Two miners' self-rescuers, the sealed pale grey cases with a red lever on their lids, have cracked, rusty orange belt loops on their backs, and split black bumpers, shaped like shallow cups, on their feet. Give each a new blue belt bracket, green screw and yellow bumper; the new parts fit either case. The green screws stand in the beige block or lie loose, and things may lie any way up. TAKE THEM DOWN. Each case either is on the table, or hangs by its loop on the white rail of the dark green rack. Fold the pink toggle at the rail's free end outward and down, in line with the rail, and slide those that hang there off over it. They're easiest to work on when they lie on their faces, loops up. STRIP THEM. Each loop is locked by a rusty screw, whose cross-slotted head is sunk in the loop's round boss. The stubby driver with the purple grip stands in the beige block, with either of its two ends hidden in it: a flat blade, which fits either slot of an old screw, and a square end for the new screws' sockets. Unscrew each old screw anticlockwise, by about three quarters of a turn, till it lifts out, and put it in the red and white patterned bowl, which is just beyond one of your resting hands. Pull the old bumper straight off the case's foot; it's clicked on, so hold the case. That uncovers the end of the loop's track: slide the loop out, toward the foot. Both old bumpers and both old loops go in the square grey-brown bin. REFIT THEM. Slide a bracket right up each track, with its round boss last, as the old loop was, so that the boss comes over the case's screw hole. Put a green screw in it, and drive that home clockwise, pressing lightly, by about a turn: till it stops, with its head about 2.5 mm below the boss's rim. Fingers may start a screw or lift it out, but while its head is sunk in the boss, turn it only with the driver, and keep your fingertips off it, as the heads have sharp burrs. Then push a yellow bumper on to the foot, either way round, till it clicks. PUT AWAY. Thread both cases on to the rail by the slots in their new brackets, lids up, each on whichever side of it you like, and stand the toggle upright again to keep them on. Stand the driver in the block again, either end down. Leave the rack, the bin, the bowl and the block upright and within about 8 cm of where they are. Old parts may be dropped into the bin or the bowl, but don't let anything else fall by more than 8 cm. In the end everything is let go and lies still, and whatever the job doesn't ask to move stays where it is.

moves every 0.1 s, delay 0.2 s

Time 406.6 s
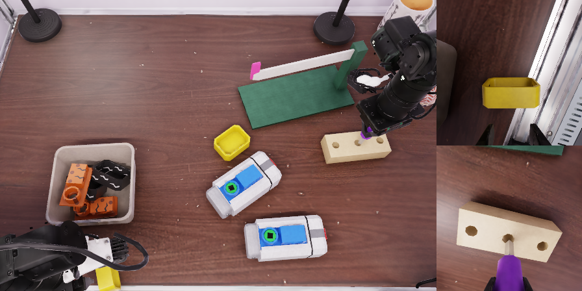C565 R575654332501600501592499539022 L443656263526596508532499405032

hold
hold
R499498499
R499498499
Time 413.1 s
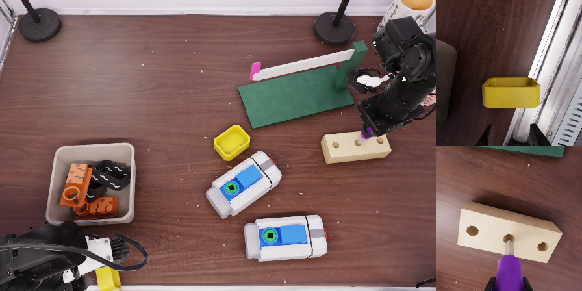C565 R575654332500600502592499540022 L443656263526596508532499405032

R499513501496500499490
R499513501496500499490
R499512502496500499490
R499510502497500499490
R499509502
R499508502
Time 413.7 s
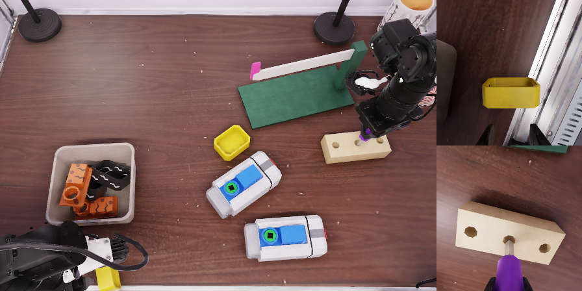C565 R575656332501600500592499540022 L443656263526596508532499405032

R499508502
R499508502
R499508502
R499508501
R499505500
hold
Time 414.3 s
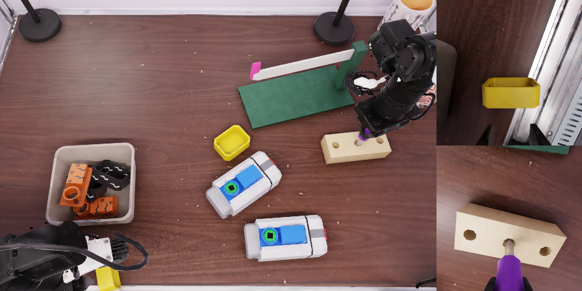C565 R575658332501600498592500539022 L443656263526596508532499405032

R500498500
R500497500
R500497500
R500498500
R500498500
R500498500
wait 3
R499500503502500501490
R499501505503500501490
R499506505505500502490
R499510506506500502490
R500514503505500502490
R500514500505500501490
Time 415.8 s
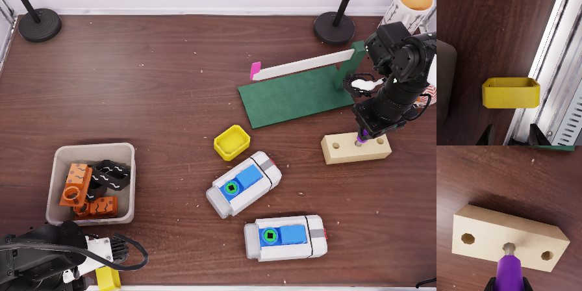C565 R575659332501600498592500540022 L443656263526596508532499405032

R501510499504500501490
R501507498503501501490
R501503499503501501490
R501502498
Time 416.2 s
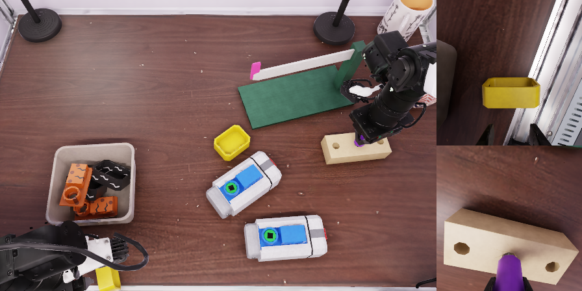C565 R575663332501600500592499540022 L443656263526596508532499405032

R501501498
R501501498
R501501498
R501501498
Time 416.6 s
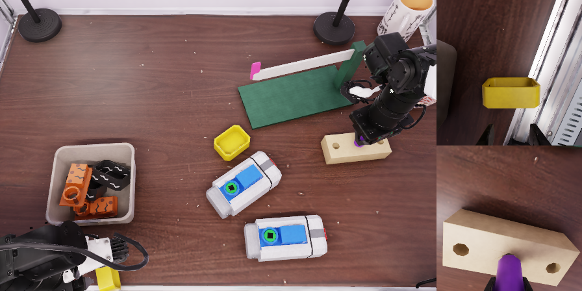C565 R575663332501600500592499539022 L443656263526596508532499405032

hold
hold
hold
hold
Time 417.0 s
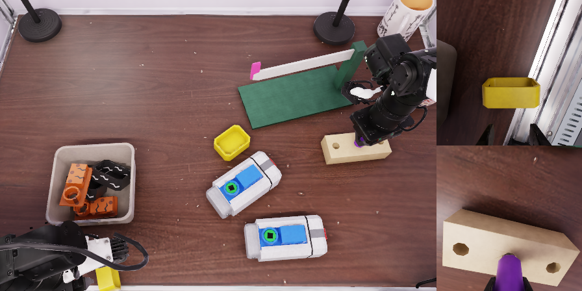C565 R575663332500600502592499539022 L443656263526596508532499405032

hold
R501501499499500500530
R501501499499500500530
R501501498499500500527
R501500497498500500500
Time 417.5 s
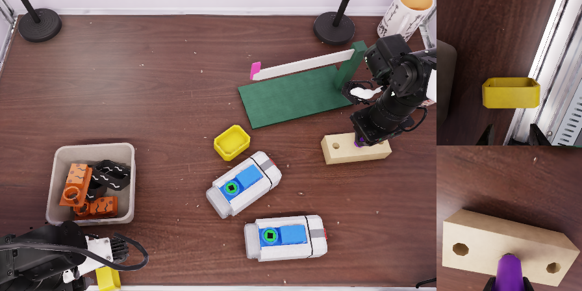C565 R575663332500600502592499539049 L443656263526596508532499405032

R502494494497500499500
R502488492496499499500
R502475492496499499500
R502462495
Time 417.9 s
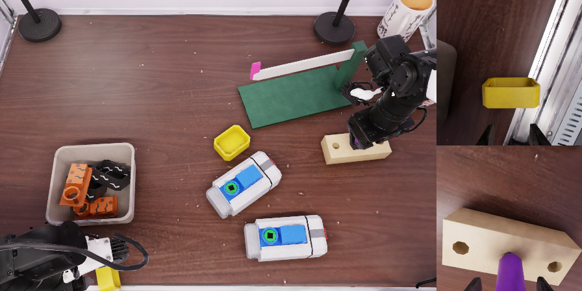C565 R575663330501600500592500539050 L443656263526596508532499405032

R501452502
R502449504502500500500
R501459506503500500500
R500470507503500500500
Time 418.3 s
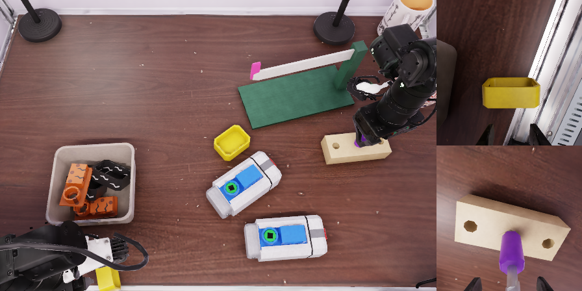C565 R575652330500600500592500539050 L443656263526596508532499405032

R500482504
R500489504
R500492503
R500493504
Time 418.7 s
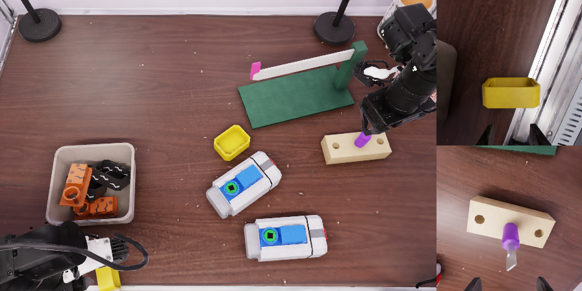C565 R575646331500600501592500539050 L443656263526596508532499405032

R500493505
R500493506
R499494505
R500497504
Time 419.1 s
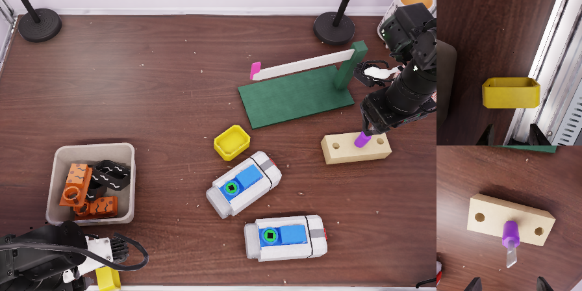C565 R575645331500600501592500539050 L443656263526596508532499405032

hold
hold
hold
R493498512508505500460
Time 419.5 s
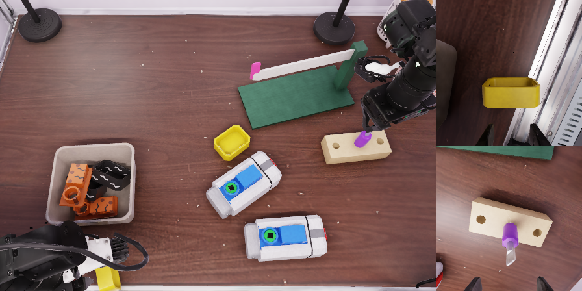C565 R575644331500600502592499539050 L443656263526596508532499405032

R486495523516509500460
R469487534529516503465
R455479542540520507489
R443473541546522513500
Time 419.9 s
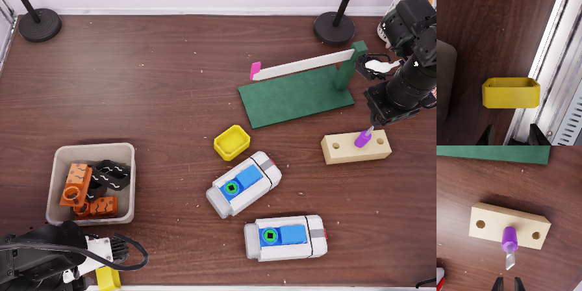C565 R572643335500599511594496534003 L443656263526596508532499405032

R440469542549523519500
R440466543548524526500
R440464544547524532500
R440462541544523538500
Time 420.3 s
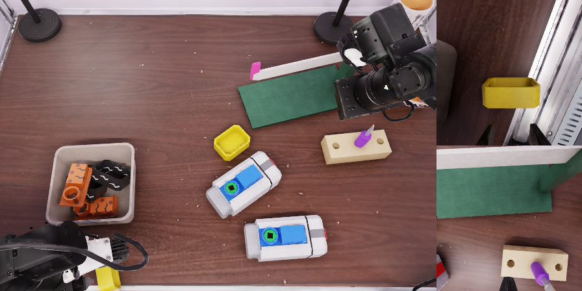C565 R554637342492587549598498519000 L443656263526596508532499405032

R441460538542521543500
R447466530535517541500
R454471525530513539500
R468486517520509527500
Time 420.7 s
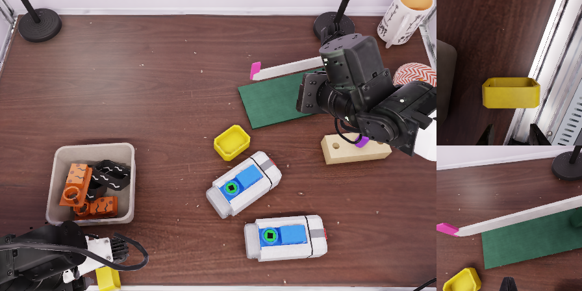C565 R536632349479561576597525507000 L443656263526596508532499405032

R480504511511506516500
R490509506505504508500
R495506504504503505500
R498504503503503504500
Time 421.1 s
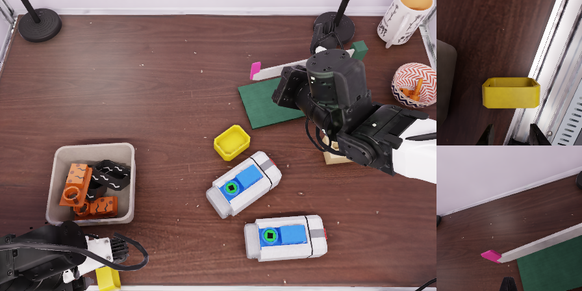C565 R528629352472546584590542507000 L443656263526596508532499405032

R499505502503503503500
R499507501502502502500
R499507501502502501500
R499507501
